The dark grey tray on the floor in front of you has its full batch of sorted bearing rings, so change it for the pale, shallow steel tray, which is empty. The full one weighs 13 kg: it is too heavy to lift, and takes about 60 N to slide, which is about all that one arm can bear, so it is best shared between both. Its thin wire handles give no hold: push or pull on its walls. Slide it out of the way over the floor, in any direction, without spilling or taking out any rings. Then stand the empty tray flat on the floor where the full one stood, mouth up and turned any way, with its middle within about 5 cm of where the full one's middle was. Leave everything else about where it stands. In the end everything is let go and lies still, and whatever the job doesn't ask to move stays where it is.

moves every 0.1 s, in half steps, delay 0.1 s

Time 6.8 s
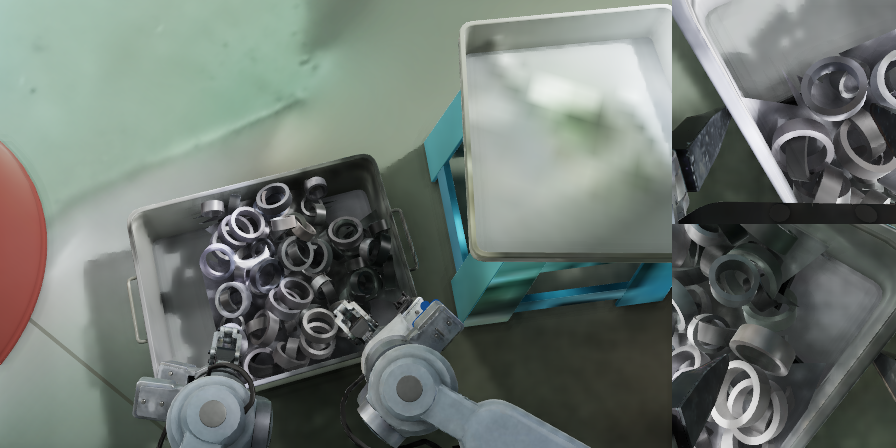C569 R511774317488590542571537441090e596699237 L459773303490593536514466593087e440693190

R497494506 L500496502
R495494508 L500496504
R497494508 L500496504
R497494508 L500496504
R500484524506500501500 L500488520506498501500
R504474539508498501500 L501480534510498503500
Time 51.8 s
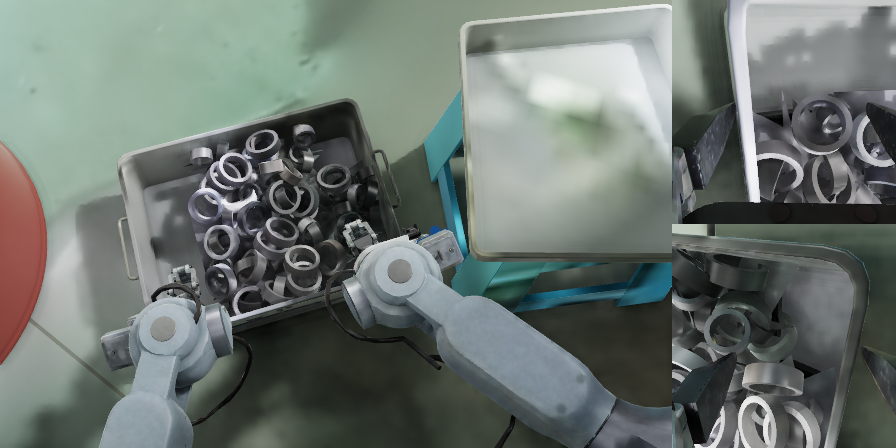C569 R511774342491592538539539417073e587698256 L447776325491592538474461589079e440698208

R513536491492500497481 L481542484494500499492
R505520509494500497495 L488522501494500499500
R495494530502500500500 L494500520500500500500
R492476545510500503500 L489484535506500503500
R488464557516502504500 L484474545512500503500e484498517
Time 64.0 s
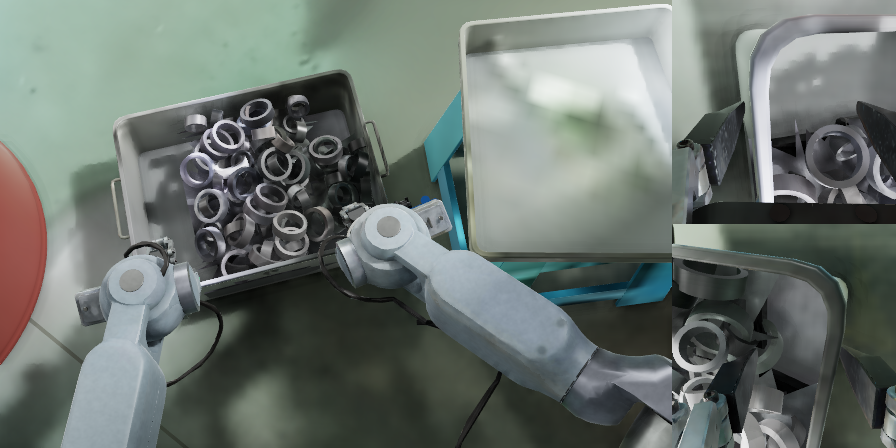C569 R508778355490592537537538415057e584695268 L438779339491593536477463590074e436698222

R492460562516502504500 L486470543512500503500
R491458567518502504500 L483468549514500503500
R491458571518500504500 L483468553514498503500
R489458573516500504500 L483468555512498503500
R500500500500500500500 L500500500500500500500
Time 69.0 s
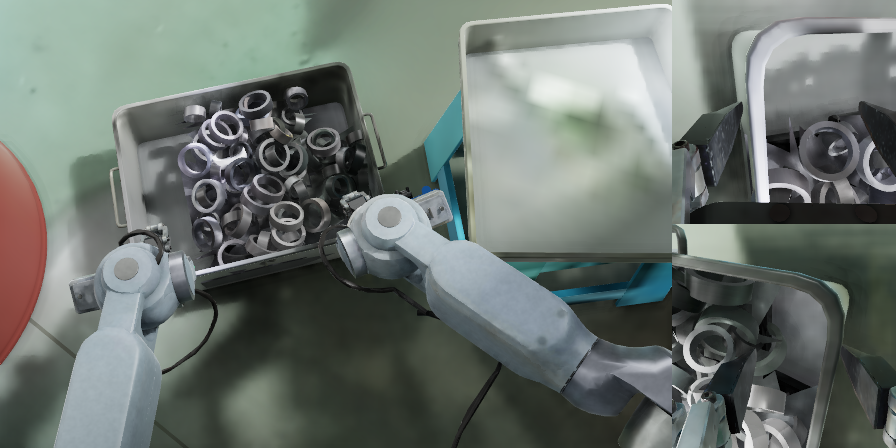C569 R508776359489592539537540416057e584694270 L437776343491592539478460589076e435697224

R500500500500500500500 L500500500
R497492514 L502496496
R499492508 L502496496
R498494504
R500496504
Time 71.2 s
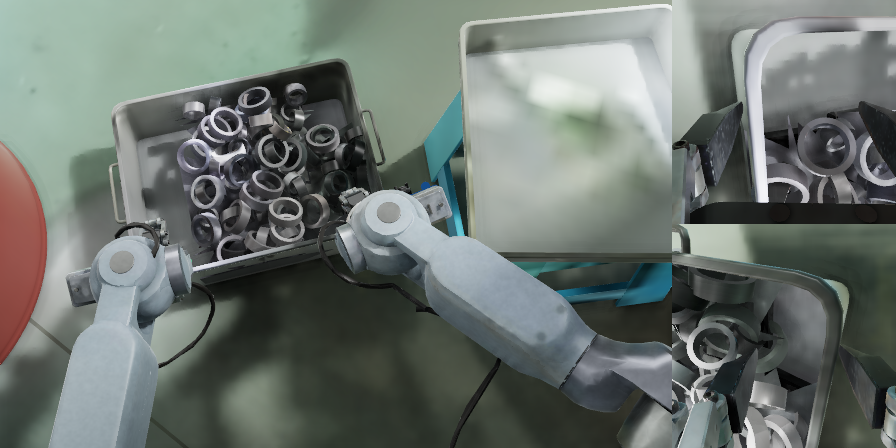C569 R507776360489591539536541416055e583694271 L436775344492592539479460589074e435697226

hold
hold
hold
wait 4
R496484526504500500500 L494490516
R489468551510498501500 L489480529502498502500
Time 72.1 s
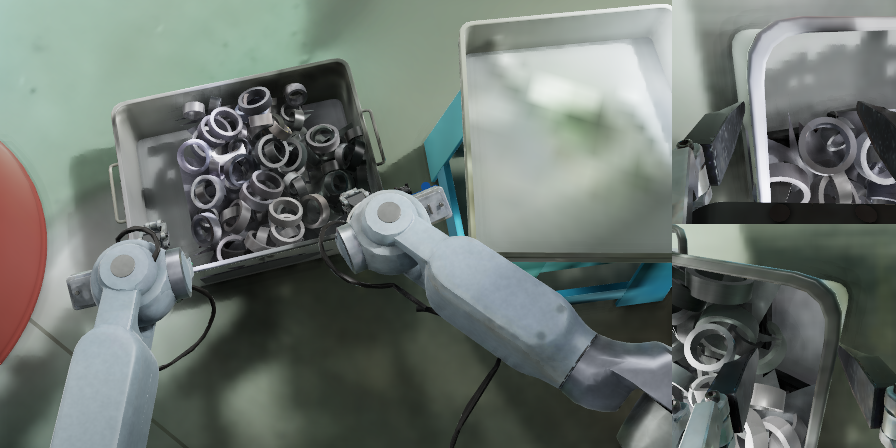C569 R508776360489592538536540416055e583694271 L436775344492592539479460589072e435697225

R488456565516500504500 L486470541508498503500
R486442579522500506500 L483460549514498505500
R486440585522500506500 L483458553514498505500
R483436589524500506500 L482456557516500504500
R500500500500500500500 L500500500500500500500
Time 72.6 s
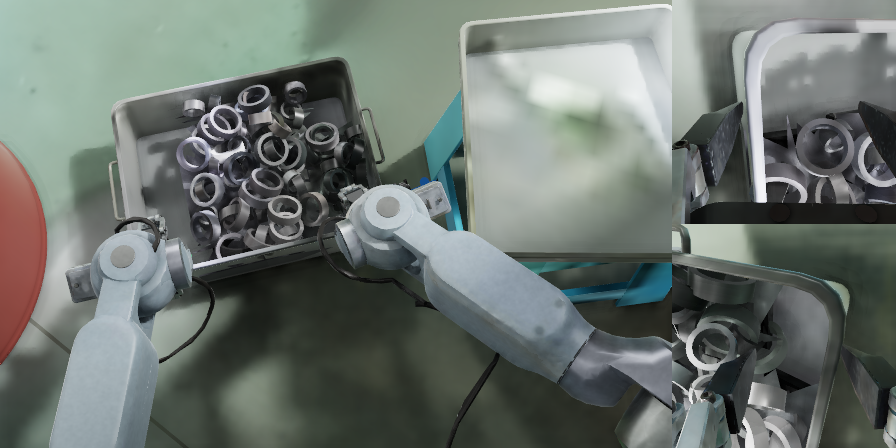C569 R507776361489592539537540416057e583693272 L436774346491592538478461589075e435697227

R500500500500500500500 L500500500
R500496500 L502500496
hold
R498496502
R498496502
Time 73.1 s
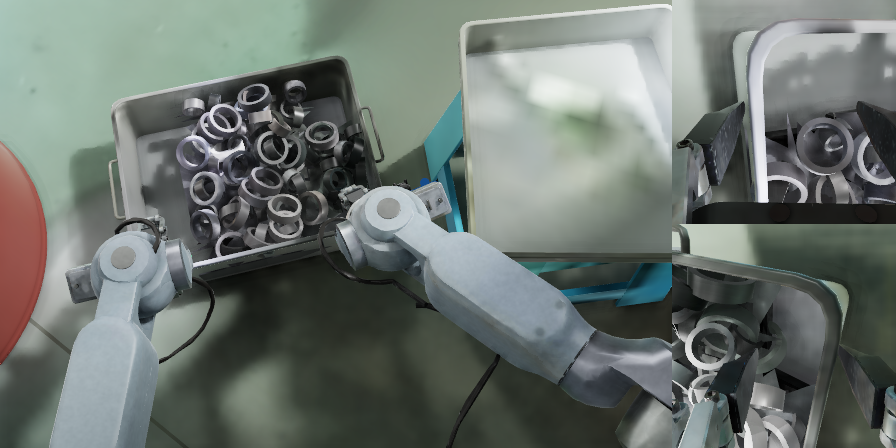C569 R507776361489591539537541417055e583693272 L436774346490592539478460589072e435697227

R498496502
R496482522506502503500 L497492512502504500500
R492468539510504505500 L494482524504504500500
R491456553514504505500 L491474533506502501500
R489444567518504504500 L488466541510500503500
R487442573520502504500 L485464547512500503500
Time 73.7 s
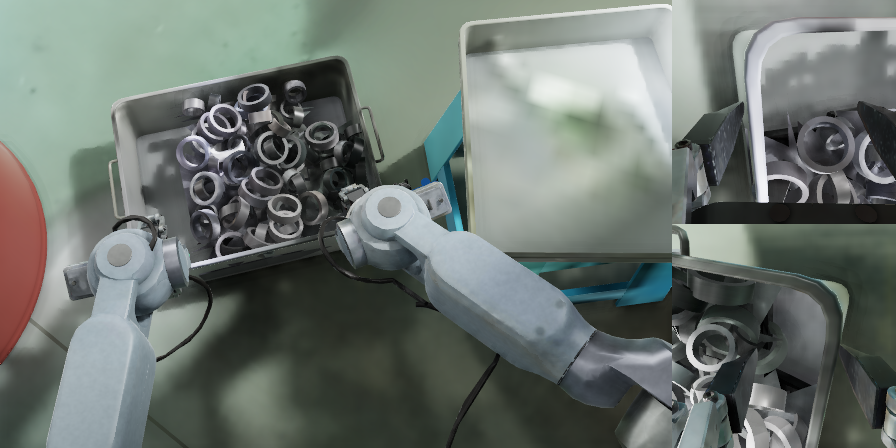C569 R507776362489591539536541416057e583693272 L436774346492592538479461590074e434697228

R486438579522500504500 L485462551514500503500
R486440581520500506500 L485462553514500503500
R486442581520500506500 L485466553512500503500
R486444579518502506500 L485468553510500503500
R484446579518502506500 L485470551510500503500
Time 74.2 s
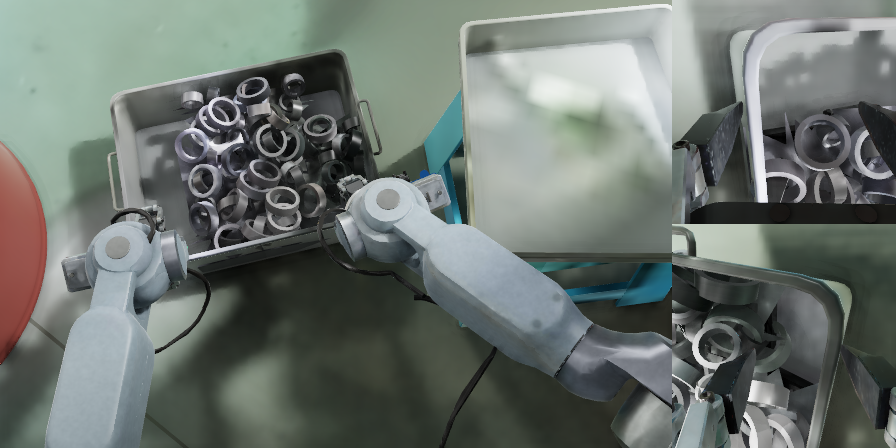C569 R507774365488590541536543417058e582693273 L435772350491591540480459589075e434697229

R500500500500500500500 L500500500500500500500
R500500500500500500500 L500500500500500500500
R500492500 L501504492
R500494498 L501502492
R498494500 L501502494
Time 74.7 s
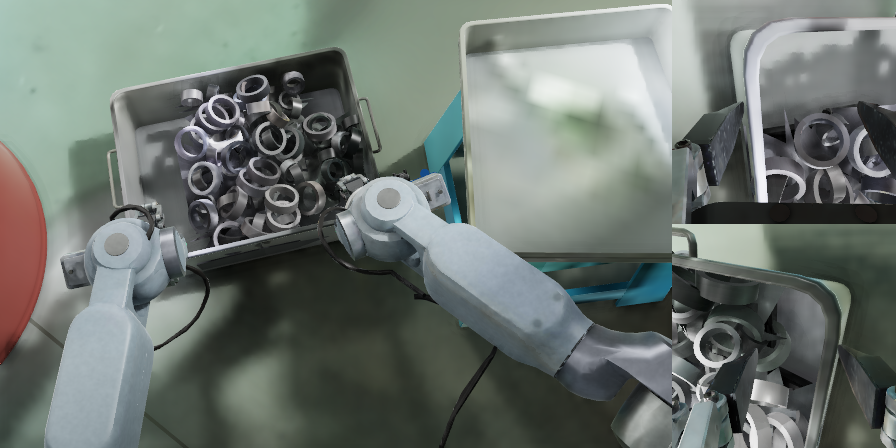C569 R507774365488590542535543417055e582693274 L435772350491591540480459589072e434696230

R498496502 L501504494
R498496502 L501504494
R494482520502500500500 L497494508
R492468539504502500500 L492486519
R491456553510502503500 L489478529504498502500
R488444567518500504500 L486470537510498503500
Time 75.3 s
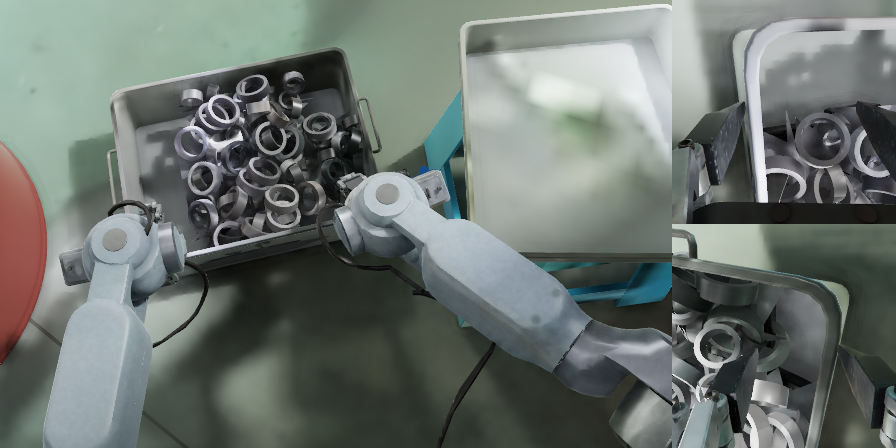C569 R507774365489591540535541416056e581692274 L435772350492592538479461590073e434696231

R487442571520500506500 L486468541512500503500
R487438577522500506500 L485466547512500503500
R486440581522500506500 L485466551512500503500
R484442581520500504500 L485468551512498503500
R486444579518502504500e495480536 L485470551512498503500
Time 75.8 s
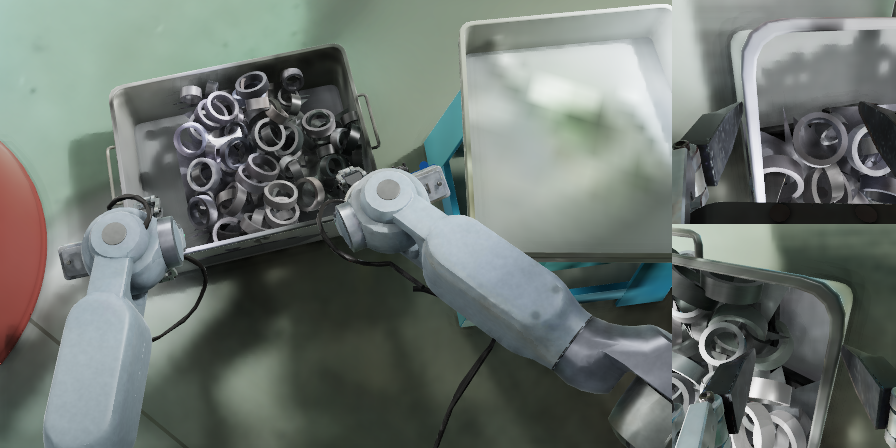C569 R506773367487590542535543417056e581692275 L434771352491592539479460589075e434696233

R500500500500500500500 L500500500500500500500
R500500500500500500500 L500500500
R498498500 L500500498
hold
R501498490
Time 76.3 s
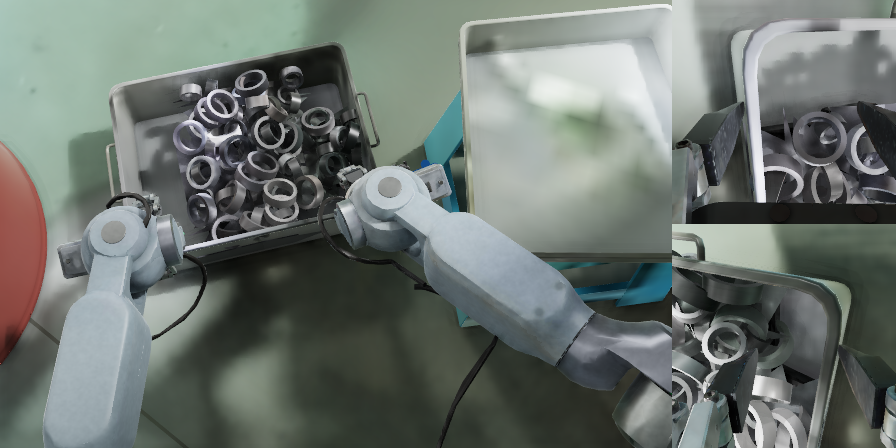C569 R506772368487590542534543417055e582692276 L434771352491592539479460589072e434696233

R501498490
R499502492
R499506494
R499506494
R504508482494500497500 L503502488498500500500
R505510468492498497500 L506504476496500500500
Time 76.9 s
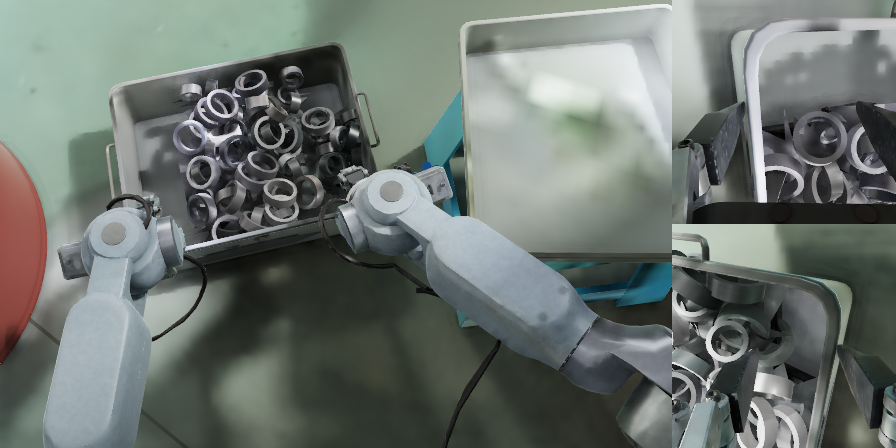C569 R507772367488590542534543417054e582692275 L434770352491591540479459589072e435696233

R492532477494498497500 L509546485
R483556488 L515590495496500500514
R486546499 L512574503494500499500
R493522511 L503534508494502497495
R495492532504500500500 L494498522500500500489
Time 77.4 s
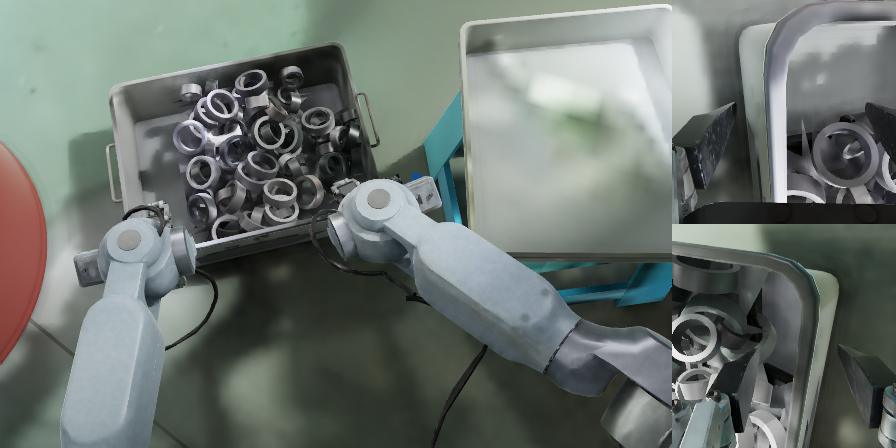C569 R504778366488591540535541416054e579692275 L435780354491591540480459589081e437697234

R490472541510500503500 L494490522504500500491
R500500500500500500500 L500500500500500500500
R500500500 L500500500
R500498504 L503504494
R500498504 L503504494
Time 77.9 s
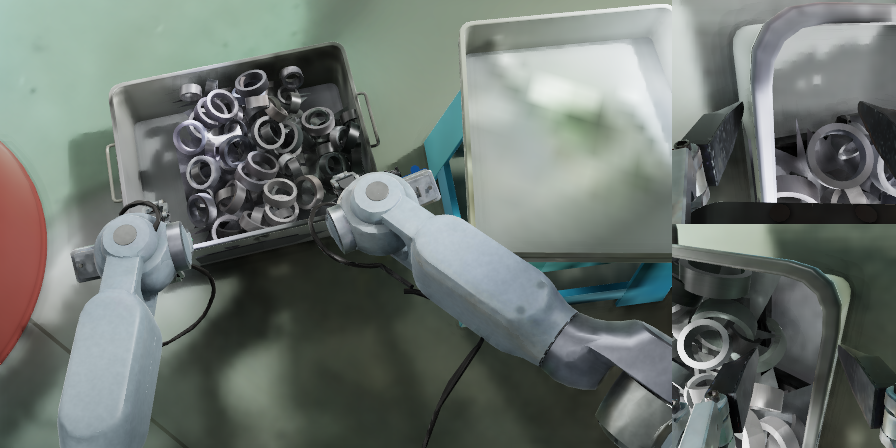C569 R504778368488591541535542416055e578692276 L435780354492592539480460589074e437697235

R500496504 L502504496
R500496504 L502504496
R500498504 L500504496
R494484524506500503500 L497494510502500500500
R490468543510500503500 L494486522504498502500
R489456555514500503500 L491476529506498503500
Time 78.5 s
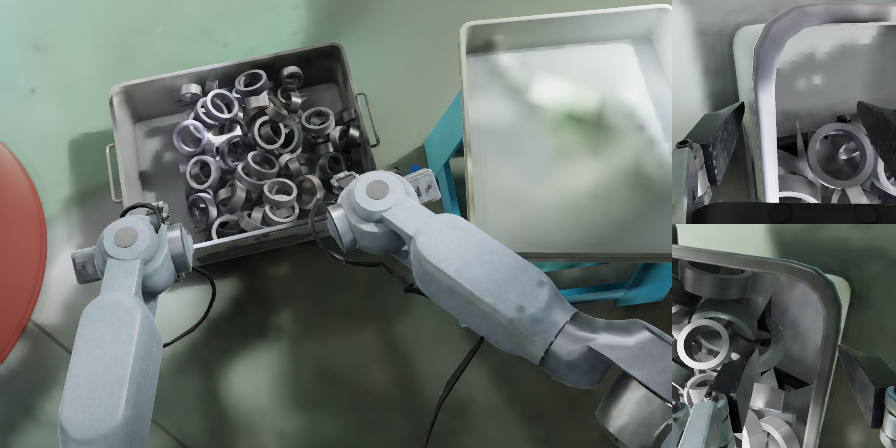C569 R504778368488591540535541416056e578691277 L435780354492592539479460589073e437697235

R485442569520500504500 L490468539510500503500
R485440575520500504500 L488466543512500503500
R484438581522500504500e501482530 L487464549512500503500
R500500500500500500500 L500500500500500500507
R500500500500500500500 L500500500
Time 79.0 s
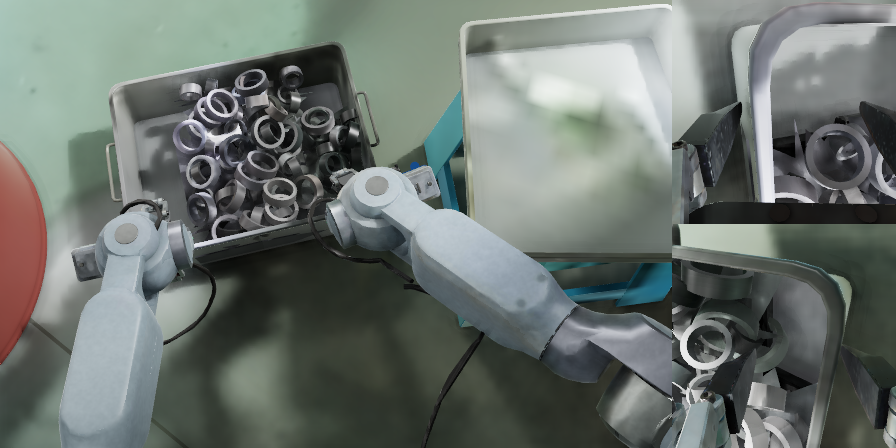C569 R504777367488591539535541416056e578691278 L435780354491592539479460589076e437697235

R495496514 L500500496
R498498504
R498498504
R498498504
R498498504
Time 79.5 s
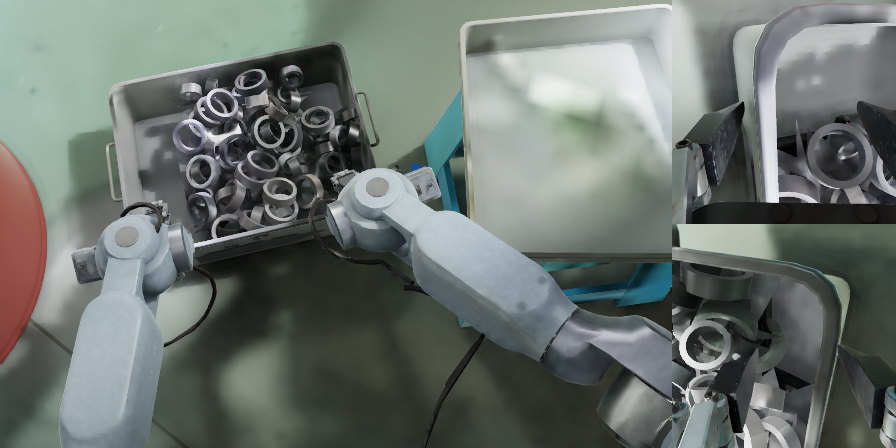C569 R504777368488591540535541416055e578691277 L435780354491591540479460589073e437697235

R494482524508498503500 L497490512
R488466543512498503500 L494478525504500502500
R484452559518498504500 L491470535508500503500
R483438573522498504500 L490462543512500503500
R482436579522498506500 L487460549512500503500
R480434584524500506500 L487458555514500503500
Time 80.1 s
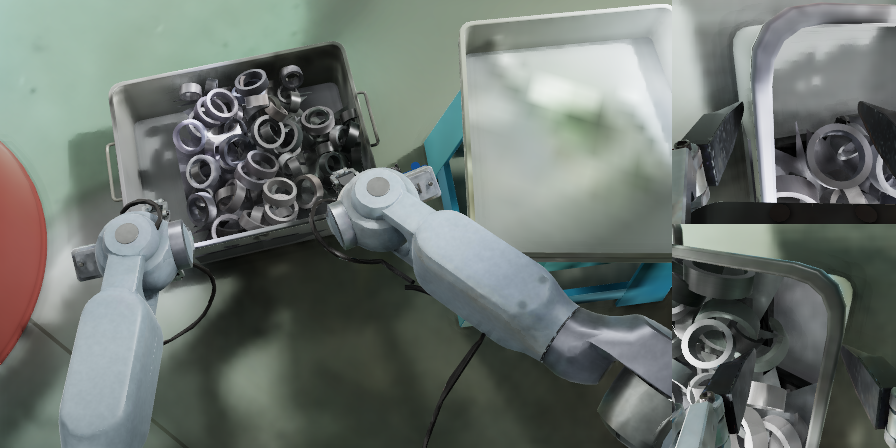C569 R504777369487591540536542417059e578691278 L435779354491592539479460589075e437696236

R480434586522500506500 L486458557514500503500
R482438583520500506500e497478536 L487462555512500503500e488490525
R482440581520500506500e497478536 L489466553510498503500e487490527
R500500500500500500500 L500500500500500500500
R500500500500500500500 L500500500
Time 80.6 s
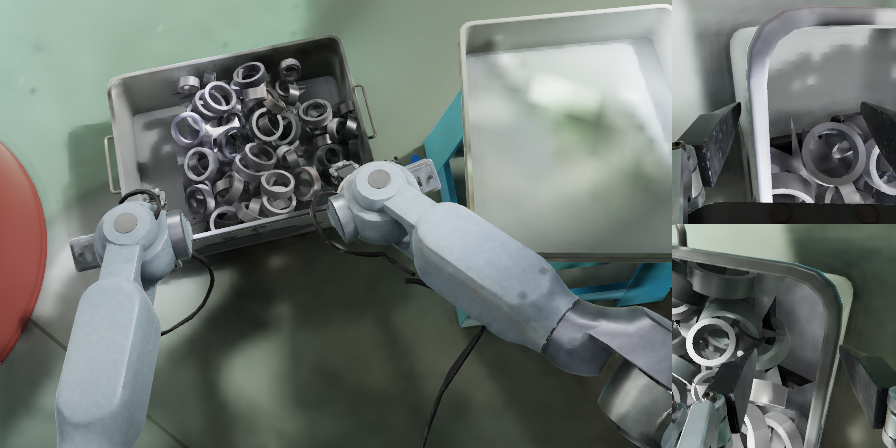C569 R504776371487590542536544418055e578690279 L434778357490591540479459589076e435696238

R497506486 L500496496
R498504484 L500496498
R497504486 Le502502498
R503508488
R503510488
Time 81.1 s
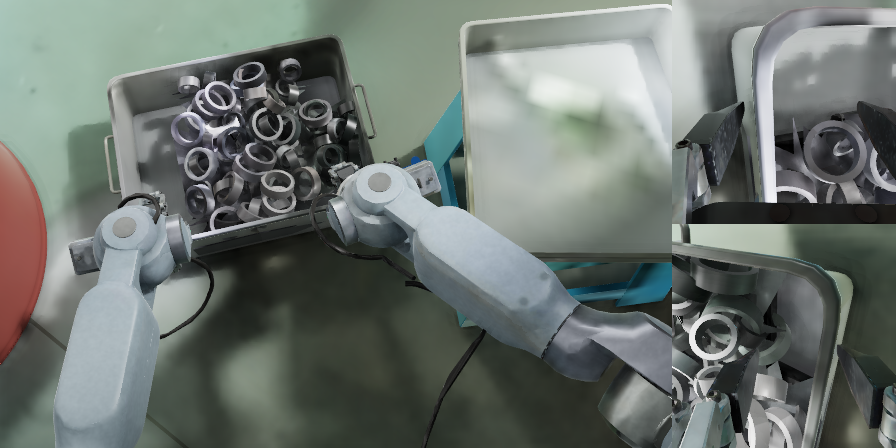C569 R503775371486590542535544417054e579691278 L434778357490591541479458588073e435696237

R503510490
R503510488
R503508492
R503506494
R500502496
hold
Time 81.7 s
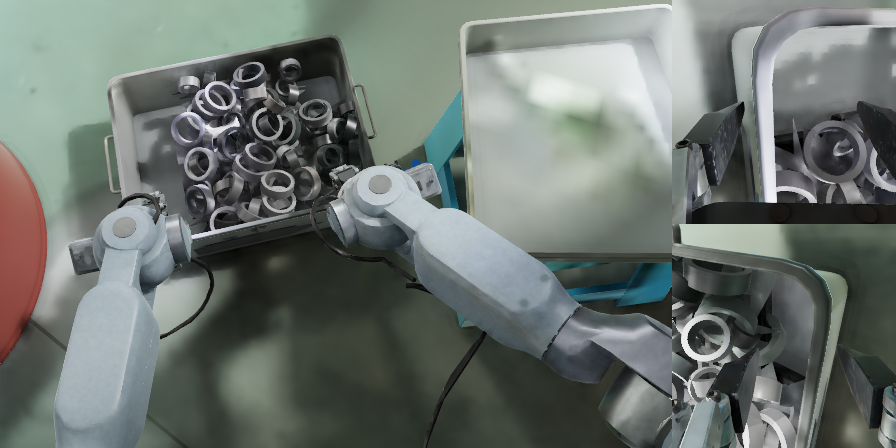C569 R503776370486590541535544417054e579691278 L434778357490591541479458588073e435696237

hold
R496484518502502500500 L497488514
R495468536506504501500 L496478526500504500500
R489458547512502503500 L493470535506504503500
R485450553516500504500 L490462543512500503500
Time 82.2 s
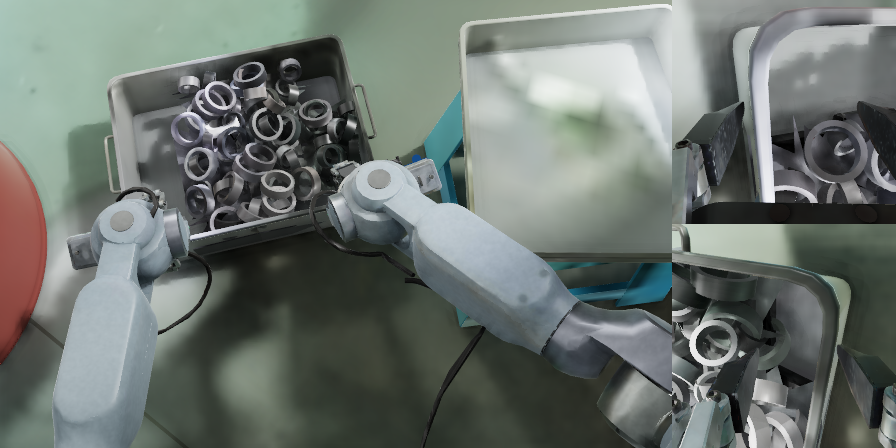C569 R504775371487590542534543417054e578690279 L434778357491592538481461590074e435695239

R484448559516500504500 L489460549514500503500
R484444565518500504500 L489458553514500503500
R483446569518500506500 L488458557514500503500
R483446571518498506500e499480530 L488460559514500503500
R483448575518498506500e497478534 L490460559514500501500
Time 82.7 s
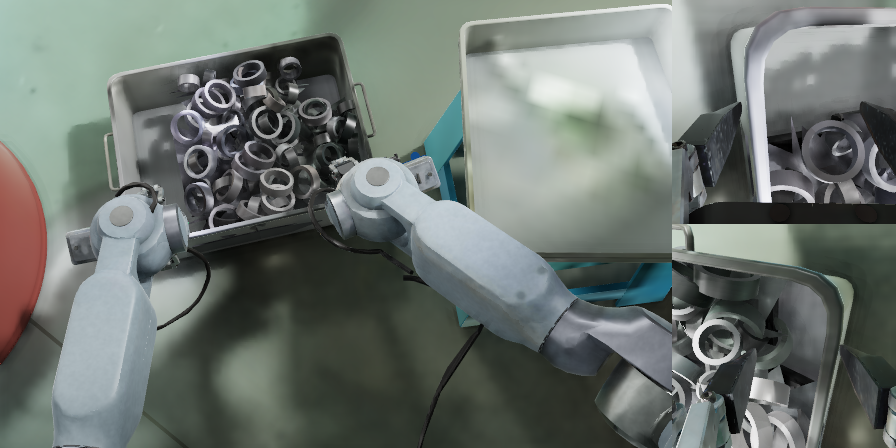C569 R504775372487590542534544417056e578690279 L433777359491592539481460590077e435695240

R500500500500500500500 L500500500500500500500
R500500500500500500500
R497494508 L502496496
R496496502 L500494498
R496498502 L500496502
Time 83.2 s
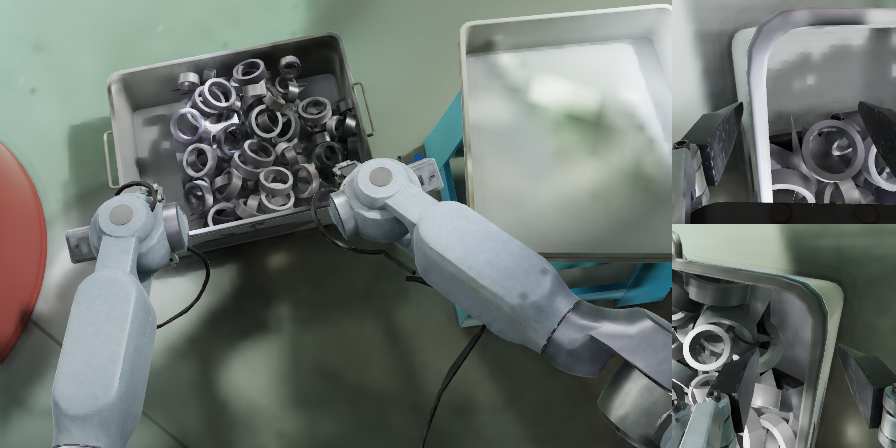C569 R505776371488590541534542416054e578690279 L433777359490591539481460589073e435695240

R494498501
R496498502
hold
hold
hold
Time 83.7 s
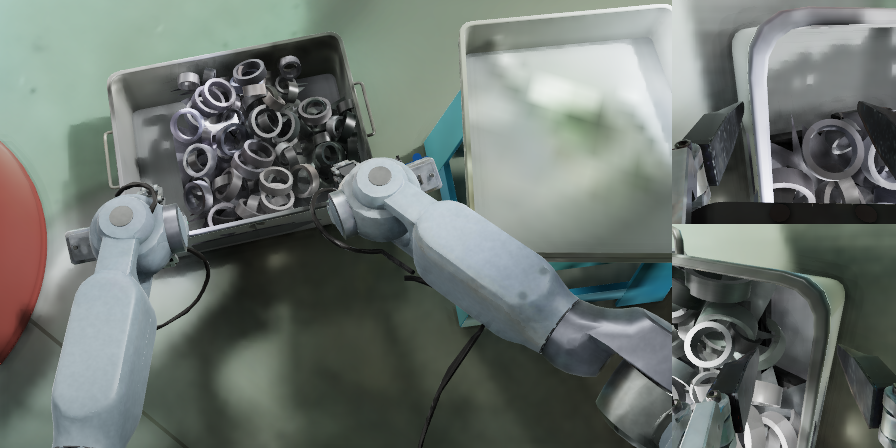C569 R504776371487590541534543416054e578690279 L433777359491591539481460589073e435695240

R496482522506502501500 L499488514504504498500
R492466541510504501500 L496478526506506499500
R489458549514502503500 L493468533510504501500
R488444563520500504500 L490460543512500501500
R487440569520500504500 L489458547514500503500
R485438575522500504500 L489456553514498503500
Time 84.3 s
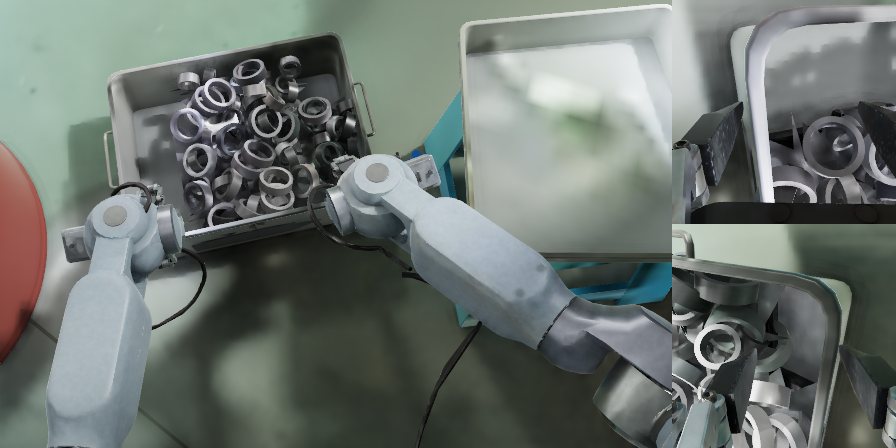C569 R504775373488590542532543416057e577690280 L433777359493591540483460590075e434695240

R484438579522500504500 L488458557514498503500
R484440579520498504500e499480532 L488458557514500503500
R500500500500500500500 L500500500500500500500
R500500500500500500500 L500500500
R499498506 L500494496
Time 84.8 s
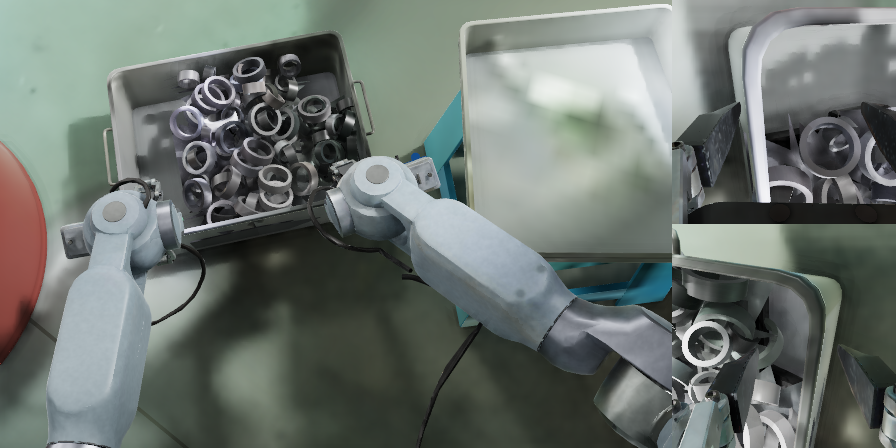C569 R504775373488590541532543415054e577690280 L433776360492591540482459590076e434694241

L500494498
Le498500496
hold
hold
R496484518506500501500 L497488512502500500500
R492466537512500501500 L496478524504502500500
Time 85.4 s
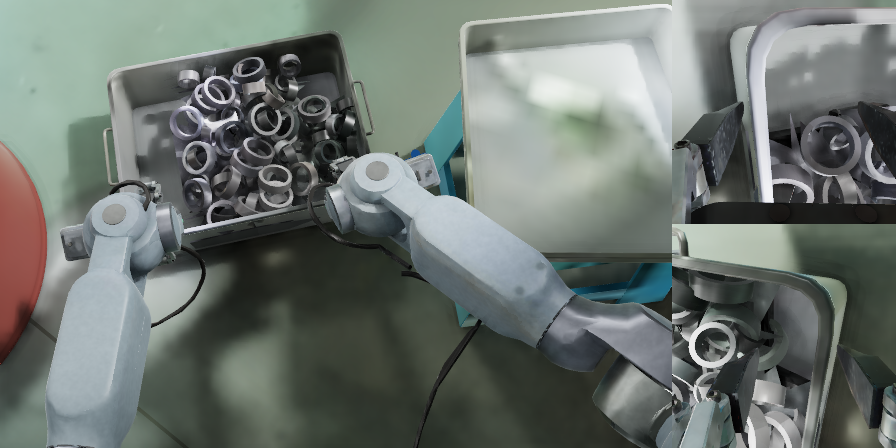C569 R504775373488590541532543416054e577690280 L433776360492591540482459589074e434694240

R491454549516500502500 L493470533508502503500
R488440565520500504500 L490462541512500503500
R485438571520500504500 L490460545512500503500
R485434577522500504500 L489460551514500503500
R484436579522500504500 L489460555514500503500
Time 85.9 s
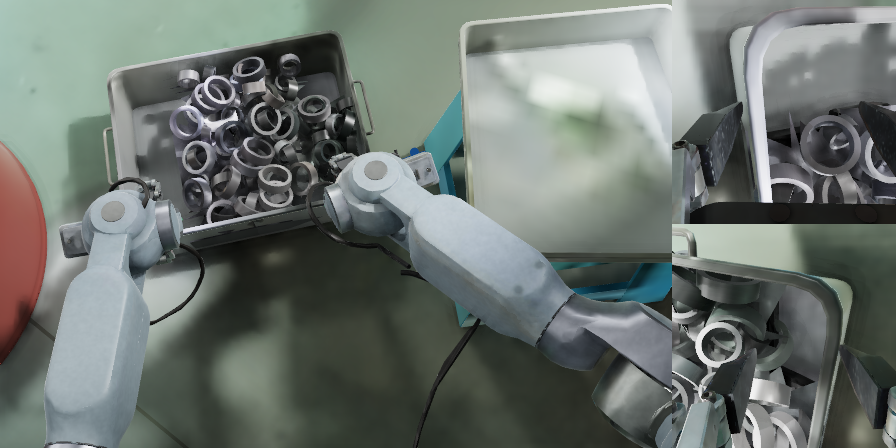C569 R503774374488590542532544416058e577689281 L432775361492591540483459590075e434694241

R486438581520500504500 L491462553512498503500
R486440581520500504500e499478534 L493464554510498501500
R488440581520500506500e501476536 L493468552510500501500
R488442581520498504500 L495470550510500501500
R500500500500500500500 L500500500500500500500
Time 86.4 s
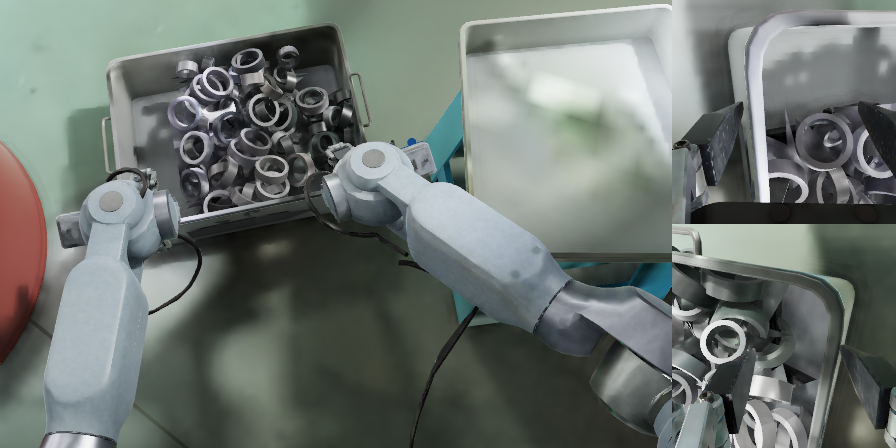C569 R502773377487590542532544416059e576687284 L431773364491590542482457589074e434694243

R500500500 L500500500
R502492500 L500506496
R502492502 L502506496
R500492504 L502506496
R501496506 L502506496
